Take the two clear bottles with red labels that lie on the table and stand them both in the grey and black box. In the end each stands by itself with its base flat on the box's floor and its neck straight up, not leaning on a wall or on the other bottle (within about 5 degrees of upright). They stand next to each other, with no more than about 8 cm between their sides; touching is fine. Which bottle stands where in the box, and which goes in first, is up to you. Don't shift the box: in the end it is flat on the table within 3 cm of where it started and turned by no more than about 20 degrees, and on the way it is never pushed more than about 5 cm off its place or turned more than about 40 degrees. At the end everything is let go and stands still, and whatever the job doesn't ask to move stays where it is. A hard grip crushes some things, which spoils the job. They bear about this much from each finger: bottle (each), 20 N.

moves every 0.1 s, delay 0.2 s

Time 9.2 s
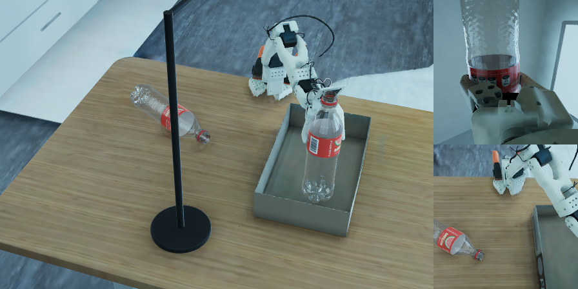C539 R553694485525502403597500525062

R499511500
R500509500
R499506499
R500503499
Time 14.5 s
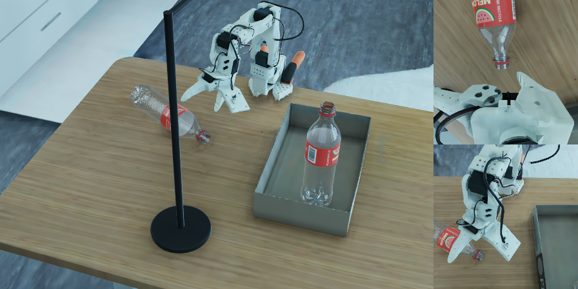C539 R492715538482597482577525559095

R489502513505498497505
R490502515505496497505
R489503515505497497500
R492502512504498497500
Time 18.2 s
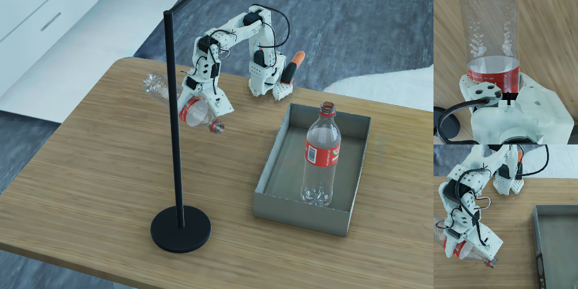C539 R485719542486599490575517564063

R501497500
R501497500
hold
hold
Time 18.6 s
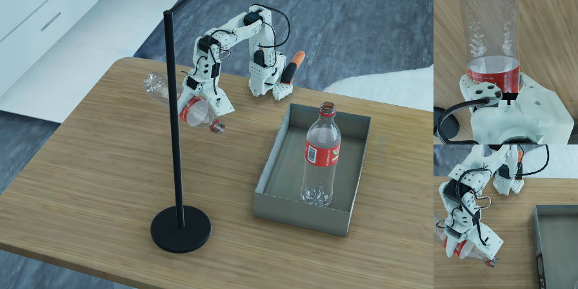C539 R485719542486598490575517564063

hold
R510494491496503502490
R520487481491505503490
R521486479490503504490
R521487481488502503490
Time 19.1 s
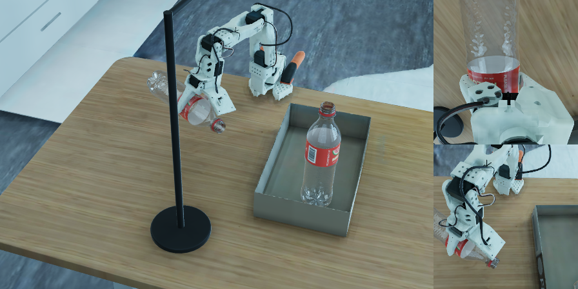C539 R488717540485598488578520559063

R524485480487502503490
R526484479486501502490
R526484480485501500490
R527483481485500499490
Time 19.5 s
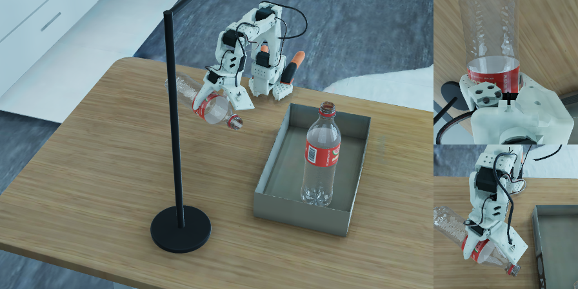C539 R498711533480594473580531551063

R524484484487499499490
R527482483485499497490
R532478481482499495490
R533475481480498493490
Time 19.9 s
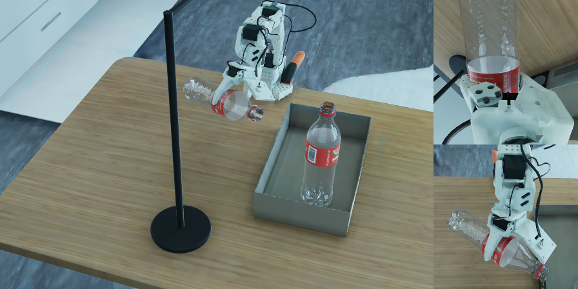C539 R508705526482588455582538542063

R532475482480498492490
R531474483481497492490
R530473483481497491490
R529474484482497490490
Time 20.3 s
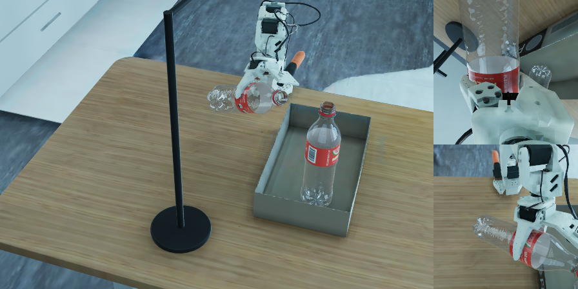C539 R521697519491576435586539533063

R528475485482496490490
R528478485483496489490
R528480485483495489490
R527485486484495489490
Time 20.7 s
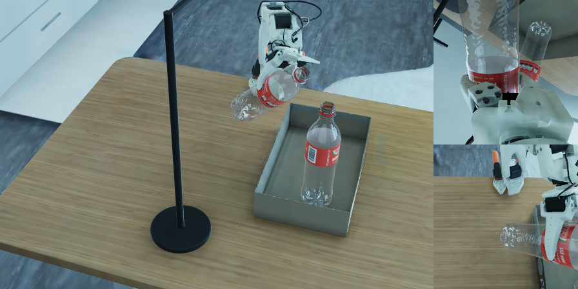C539 R532687513503557418590533527063

R527489488485495488490
R525498490487495487490
R523504491488495487490
R518512495489496487490
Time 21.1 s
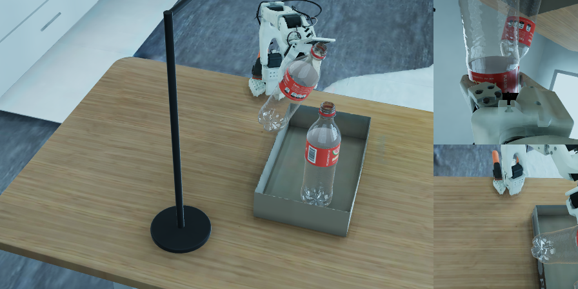C539 R543679508517532407594523525063

R514518498490497486490
R506524503492499487490
R501526505493500489490
R500519503497500494490
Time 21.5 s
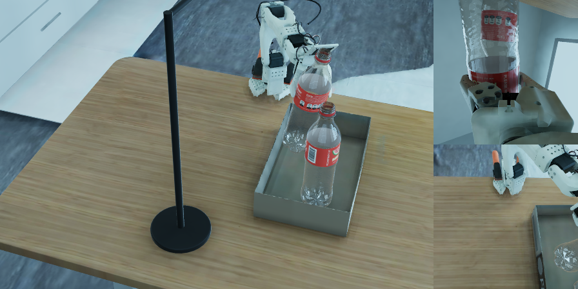C539 R549684506525512404596508526063

R499515502498500496490
R498515502498501497490
R498518502500501498490
R498514501499501498490
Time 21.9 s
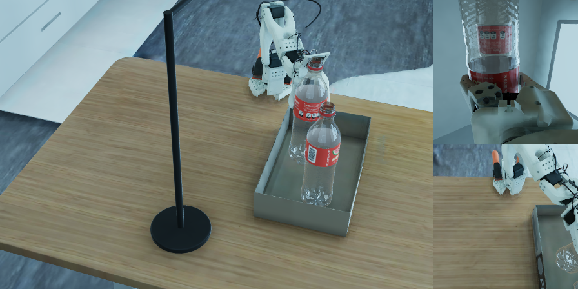C539 R549690507526503403597500526063

R499511501
R500508500
R500507500
R500509500
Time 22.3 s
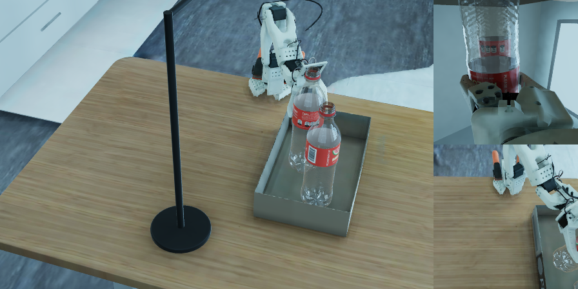C539 R549695508526501404596498526063

R500510500
R500509499
R500507499
R500504500
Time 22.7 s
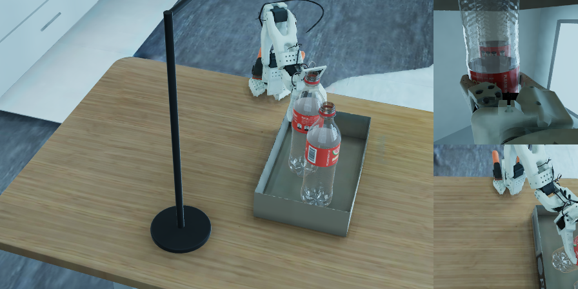C539 R549698508526501404596498526063

hold
hold
hold
R500501500500500499524
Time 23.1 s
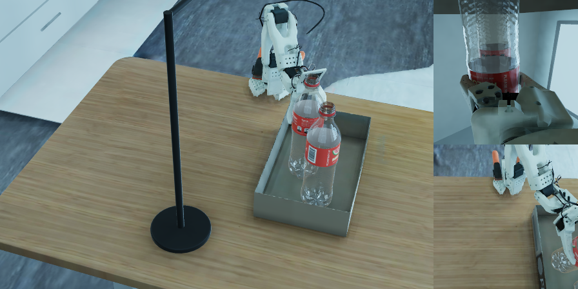C539 R549699508526501404596498526063

R500501500500500499524
R500501500500500500519
R500501500500500500505
hold
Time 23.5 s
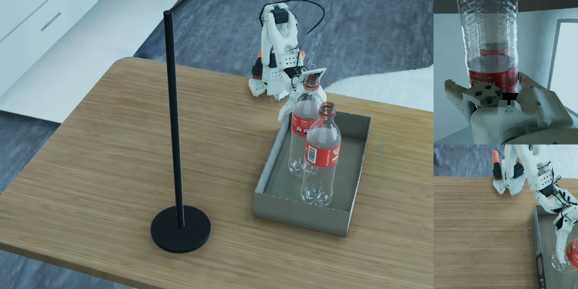C539 R549699508526501404596498526083

hold
hold
R501500505500499500500
R503500509501498500500
R501497516
